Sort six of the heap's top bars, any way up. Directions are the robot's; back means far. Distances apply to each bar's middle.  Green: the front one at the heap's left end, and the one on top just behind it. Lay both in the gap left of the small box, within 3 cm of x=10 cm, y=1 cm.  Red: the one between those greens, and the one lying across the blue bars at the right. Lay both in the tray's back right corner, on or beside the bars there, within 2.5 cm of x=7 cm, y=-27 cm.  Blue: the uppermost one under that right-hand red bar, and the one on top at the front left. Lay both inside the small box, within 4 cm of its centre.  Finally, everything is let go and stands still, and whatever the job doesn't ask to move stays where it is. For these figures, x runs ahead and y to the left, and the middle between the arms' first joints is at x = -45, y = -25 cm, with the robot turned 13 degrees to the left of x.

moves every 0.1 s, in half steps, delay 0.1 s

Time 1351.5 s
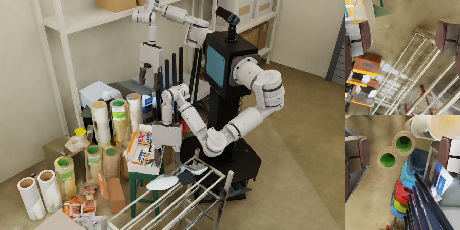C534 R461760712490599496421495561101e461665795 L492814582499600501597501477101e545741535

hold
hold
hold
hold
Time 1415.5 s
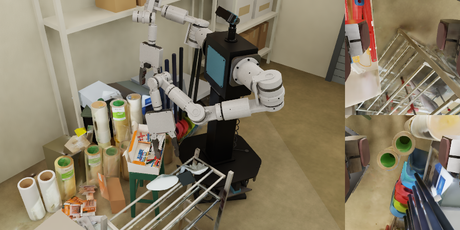C534 R461760712490599496421495561101e461665795 L492818608518596478597479488102e535737590

hold
hold
hold
hold
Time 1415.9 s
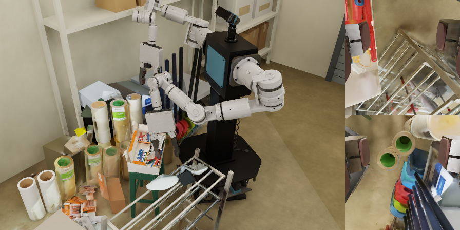C534 R461760712490599496421495561101e461665795 L492818608518596478597479488101e535737590

hold
hold
hold
L501502502
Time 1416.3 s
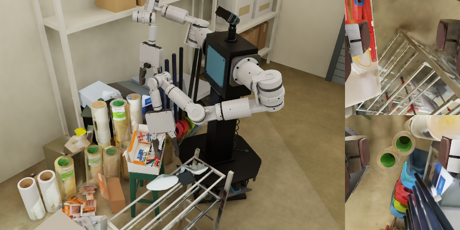C534 R461760712490599496421495561101e461665795 L492818608518596478597479488102e535737590

L501504502
L501504502
L501506502
L501506502
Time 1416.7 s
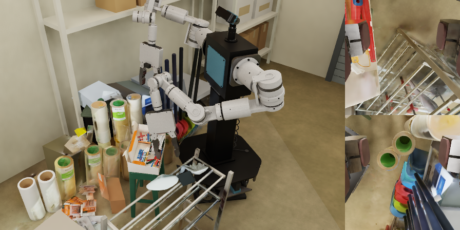C534 R461760712490599496421495561101e461665795 L492819608518596478597479489101e535737590

L501504502e494494487
L502504504e493494486
L497502499
L498504501
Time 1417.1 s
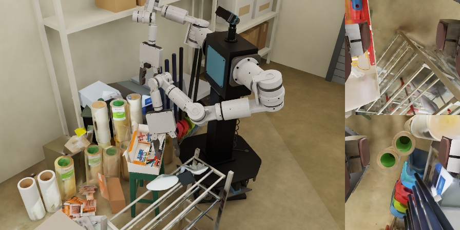C534 R461760712490599496421495561101e461665795 L493820609518596478597479488101e534736589

L499506503
L501506502
L502504504
L501504502
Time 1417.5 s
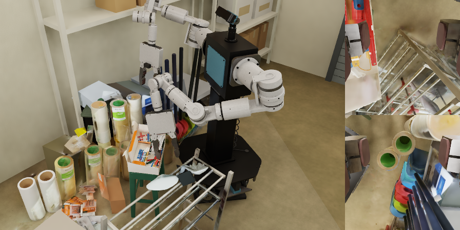C534 R461760712490599496421495561101e461665795 L492820609518596478597479488101e534736588

L500504500
L500504500
L500506500
L500506500
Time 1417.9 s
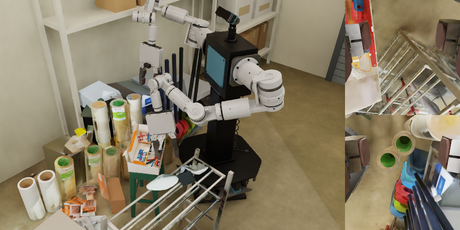C534 R461760712490599496421495561101e461665795 L492821609518596478597480489101e534736589

L502506499
hold
L500504500e496498491
Le496496491
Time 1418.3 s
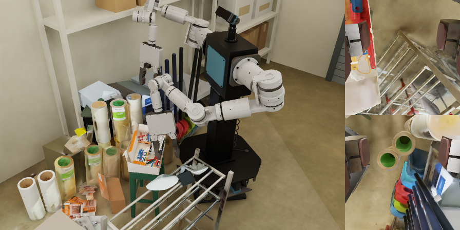C534 R461760712490599496421495561101e461665795 L493822609518596478597479488101e535737588

L499502498
L500504500
L500504500
L500504500
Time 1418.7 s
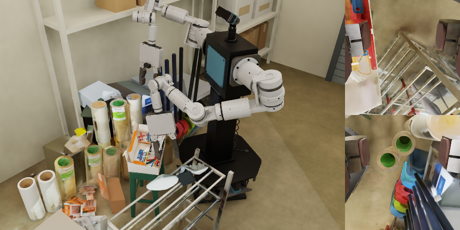C534 R461760712490599496421495561101e461665795 L492823609518596478597479488101e534736588

hold
hold
hold
hold
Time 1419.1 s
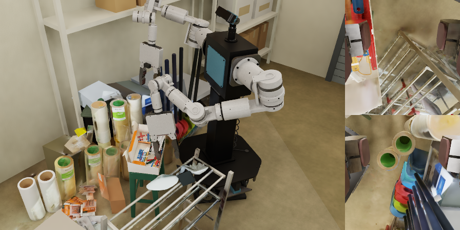C534 R461760712490599496421495561101e461665795 L492823609518596478597479488101e534736588

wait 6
L502500504
L500500504
L500498504
L500500500
L500500500
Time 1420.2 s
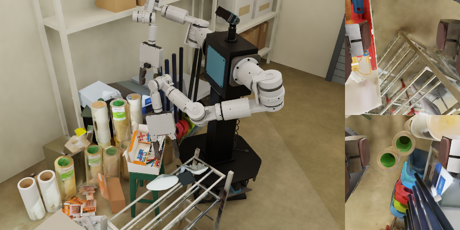C534 R461760712490599496421495561101e461665795 L492823609518596478597480489101e534736588

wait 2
L501498502
L501496502
hold
L500500504
L501500506
L500500504
L500500504
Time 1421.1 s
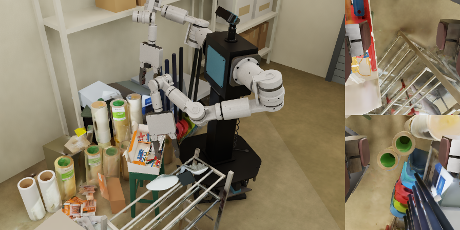C534 R461760712490599496421495561101e461665795 L493823610518596478597479488101e534736588

L500500504
L500500504500498500500
L499498503
hold
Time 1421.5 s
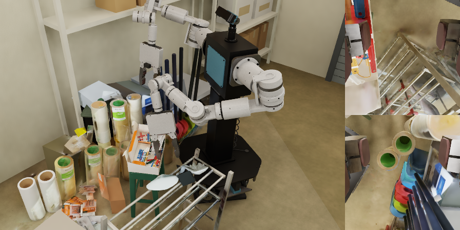C534 R461760712490599496421495561101e461665795 L493823611518596478597479489101e534736588

hold
hold
hold
L499500503500496500500
L500500504500494500500
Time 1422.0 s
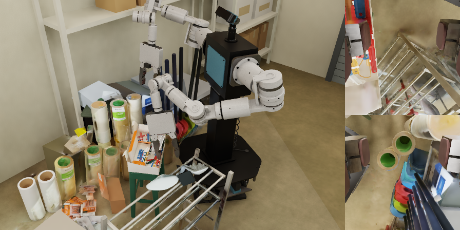C534 R461760712490599496421495561101e461665795 L493823612518596478597479490101e533735588

L497498504500494500500
L498500505500492500500
L498500505500494500500
L500498504500494500500
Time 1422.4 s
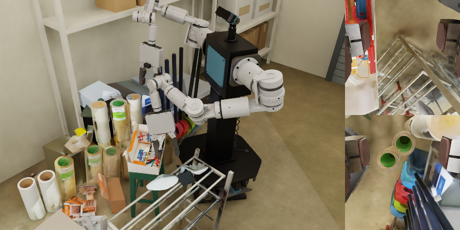C534 R461760712490599496421495561101e461665795 L492823613519596479598479494101e532733588

L499498503
L500500504500494500500
L498500505500492500500
L497500504500494500500
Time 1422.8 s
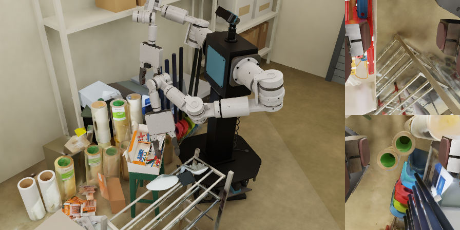C534 R461760712490599496421495561101e461665795 L492823614520596480598479498101e531731587

L496498502500494500500
L498498505500492500500
L498500505500492500500
hold
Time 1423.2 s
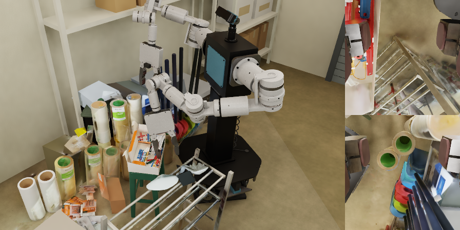C534 R461760712490599496421495561101e461665795 L492823615521596481598479502101e530729586

L498500501500496500500
L497498504500494500500
L497498504500494500500
L495498503498494501500
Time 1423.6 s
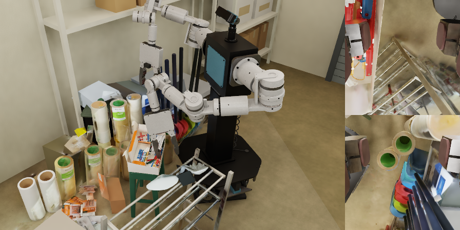C534 R461760712490599496421495561101e461665795 L492823615522596482598479505101e529727585

L495500504498494501500
L495498498
hold
hold
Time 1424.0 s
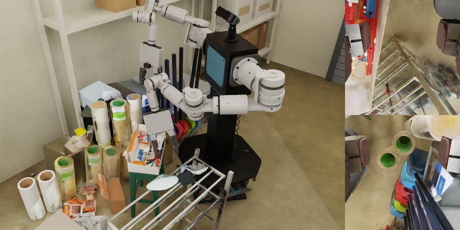C534 R461760712490599496421495561101e461665795 L491823616522596482597479508101e527723584

hold
hold
L502498499
L501498497502502499500
L501498497
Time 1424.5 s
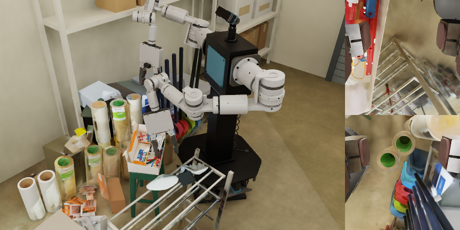C534 R461760712490599496421495561101e461665795 L491823616522596482598479508101e527723584

L502496495500504500500e511526510
L503496496e517532517
L509500505
L504500500502502499500
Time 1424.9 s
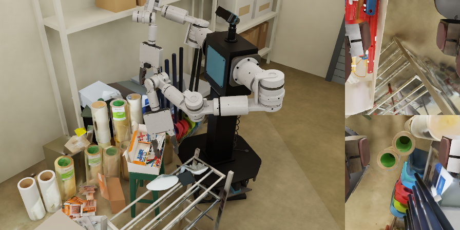C534 R461760712490599496421495561101e461665795 L491822615521596482598480506101e528727585

L500500496502504499500
L500500496e511520510
L502498495500504500500e513524514
L507500501
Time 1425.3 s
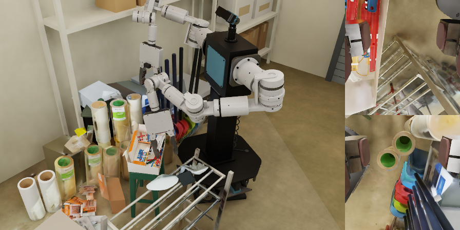C534 R461760712490599496421495561101e461665795 L491822614521596482598480504101e529728585

L504500498502504499500
L500500496
L499500494500502500500
L502498495500504500500e508514503
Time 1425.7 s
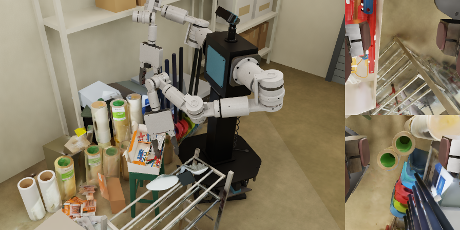C534 R461760712490599496421495561101e461665795 L491822614521596482598479501101e530730586

L502498495e508516503
L504500498502502499500
L500500496503504501500
L500500496
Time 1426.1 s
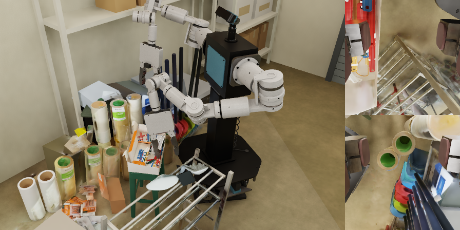C534 R461760712490599496421495561101e461665795 L491821613520596482598480498101e531731586

L503500496500502500500
L503500496500504500500
L500500496
L500500496502502499500e505508506
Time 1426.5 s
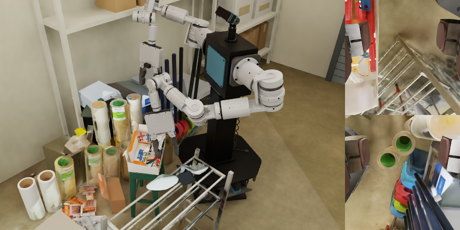C534 R461760712490599496421495561101e461665795 L491821612519597483598480496101e531733584

L502498495502504499500e505508506
L504500498
L503500496500504500500
L502500495
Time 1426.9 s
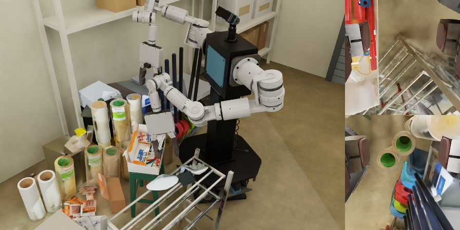C534 R461760712490599496421495561101e461665795 L491821611519597483598480494101e532734584

L502500495
L500500496500504500500
L500500496
L502500495500502500500
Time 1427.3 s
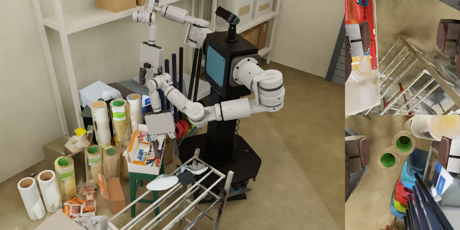C534 R461760712490599496421495561101e461665795 L492821610518597482598480491101e532735583

L502500495
hold
hold
hold
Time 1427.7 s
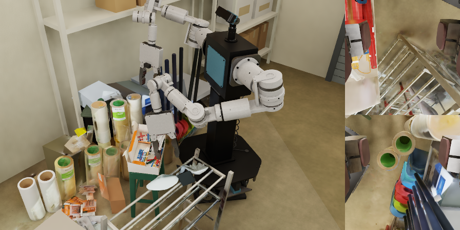C534 R461760712490599496421495561101e461666794 L492821610518597482598480491101e533735583

hold
R498512481498496501500e496508495
R496548429492486502500e481526465
R500592363487472501500e466550428
R519626314483462501500e459574393
R551642284478454501500e465594377
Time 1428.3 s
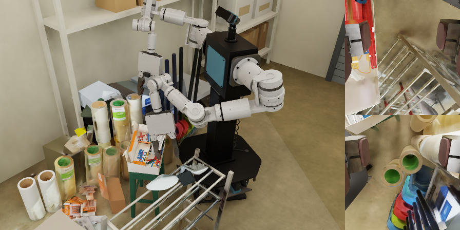C534 R460773691490599487413497550101e457673785 L492821609518597482598480491101e533735583

R586640279474452501500e477606376
R613620297473454499500e494604388
R611588340477462498500e504588410
R580550403486476498500e507556444
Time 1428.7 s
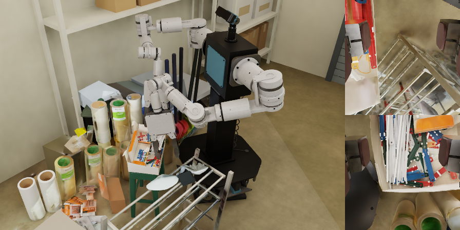C534 R476798647496594466402503519101e453691762 L492821609518597482598480491101e533735583

R536520463496490500500e504524476
R508506494
R500500500
hold
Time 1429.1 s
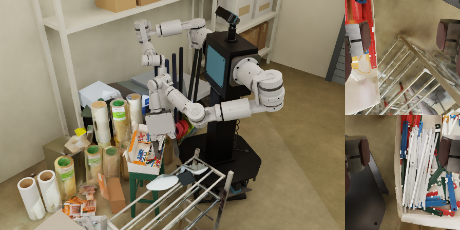C534 R484803639499593462401503512101e453698756 L492821609518597482598480491101e533735583

hold
R513500499498500496500
R524500495497500493500
R527502496497502493500
R527502496497502493500
R525502497495500494500
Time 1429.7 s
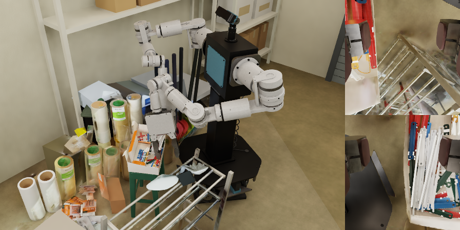C534 R488803638502592460401508512101e453700757 L492821609518597482598480491101e533735583

R522506499495500494500
R520512500497500495500e499500507
R519514498497500495500e499498503
R515512499
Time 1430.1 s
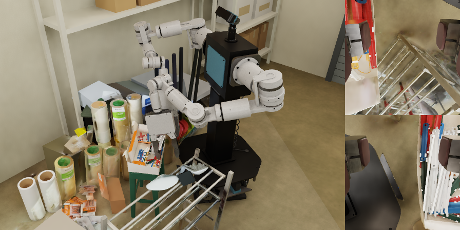C534 R493804637507590457401513511101e453702760 L492821609518597482598480491101e533735583

R514510498498500496500
R514508498
R509506500499502498500
R503508501
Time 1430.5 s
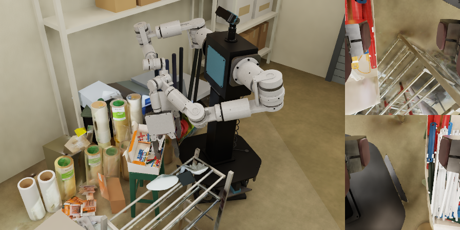C534 R495806636508589456402515512101e454703760 L492821609518597482598480491101e533735583

R502512499
R500512500
R500510500e499490498
R500510500e497488499
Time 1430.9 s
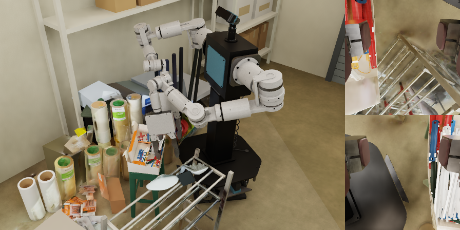C534 R496808636509589456402515512101e454704760 L492821609518597482598480491101e533735583

R500508500
R502508499
R500506500
R500506500
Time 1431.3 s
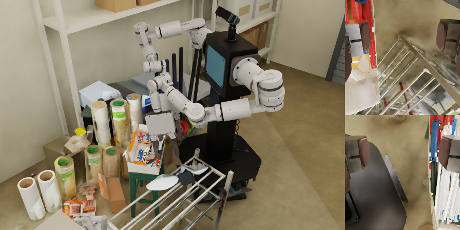C534 R496810636508589456402515512101e454703759 L492821609518597482598480491101e533735583

R500506500
R500506500
R500506500e497490499
R500504500e497488499
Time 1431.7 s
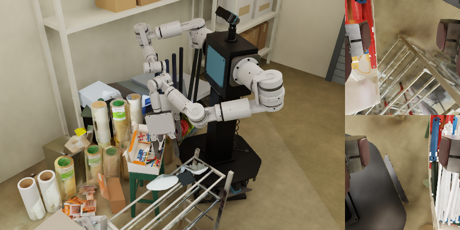C534 R496811636509589456402515512101e454703759 L492821609518597482598480491101e533735583

R498504501
R500504500
R500504500
R500506500
R500506500
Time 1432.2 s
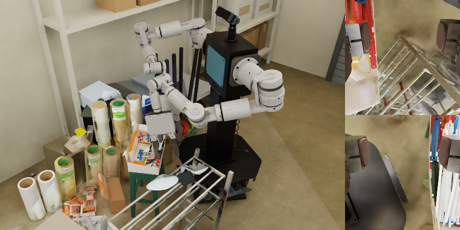C534 R496812636508589456402515512101e454702759 L492821609518597482598480491101e533735583

R503504501
R502504499e499488498
Re499488498
hold
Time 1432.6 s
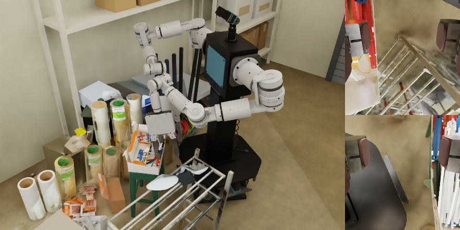C534 R497814636509589456402515512101e454702758 L492821609518597482598480491101e533735583

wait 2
R500502500
R500504500
R501504502
R501504502
R500506500
R500506500
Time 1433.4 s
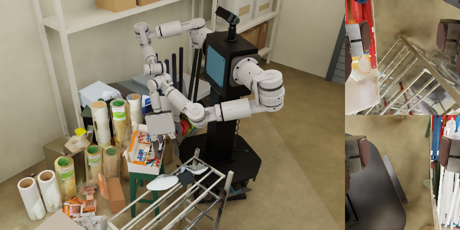C534 R496814636508589456402515512101e454702758 L492821609518597482598480491101e533735583

R500506500
R500504500
R500506500e499490498
R500506500e499490498
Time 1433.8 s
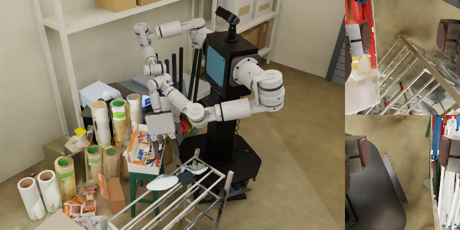C534 R497815636509589456402515512101e454702758 L492821609518597482598480491101e533735583

R500504500
R503504501
R500506500
R500506500
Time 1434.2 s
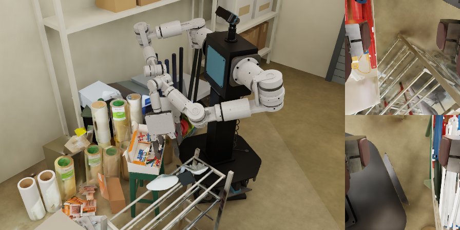C534 R497816636509589456402515512101e454701758 L492821609518597482598480491101e533735583

R500504500
hold
R500504500
R500506500
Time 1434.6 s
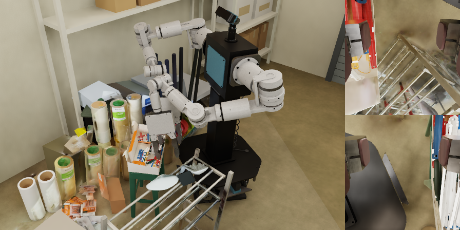C534 R497817636508589456402515512101e454702758 L492821609518597482598480491101e533735583

R501506502e499492498
R500506500e499490498
R500506500
R501504502
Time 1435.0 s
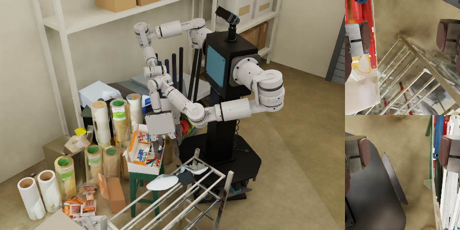C534 R497818636508589456402515512101e454701757 L492821609518597482598480491101e533735583

R500504500
R500506500
R500506500
R503506501
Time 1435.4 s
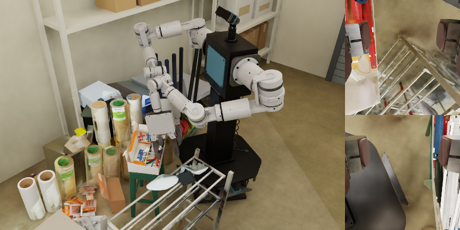C534 R497819636508589456402515512101e454701757 L492821609518597482598480491101e533735583

R503506501
hold
R500502500
R500504500e499492498
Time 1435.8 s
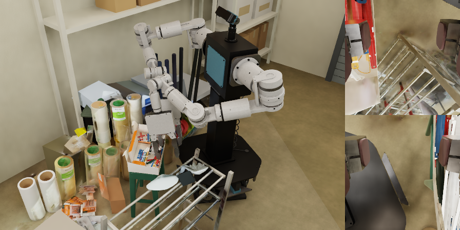C534 R497820636508589456402515512101e454702757 L492821609518597482598480491101e533735583

R500506500e499492498
hold
R500504500
R500500500
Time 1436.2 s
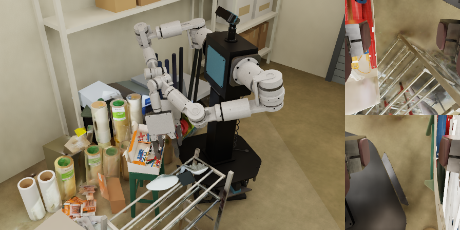C534 R497821636509589456402515512101e454701757 L492821609518597482598480491101e533735583

R500500500
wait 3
R497500499
R497498499
R496498500
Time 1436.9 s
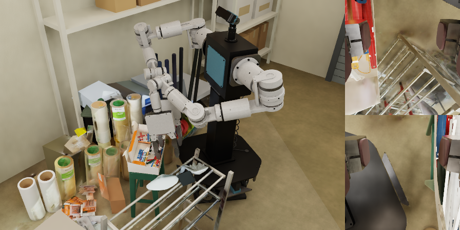C534 R497821636509589456402516512101e454701756 L492821609518597482598480491101e533735583

hold
R496498500
R496500500
R496500500
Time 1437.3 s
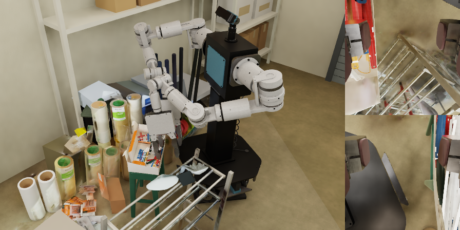C534 R497821636509589456402516512101e454701756 L492821609518597482598480491101e533735583

R496500500
R496500500
R494500501
R494500501
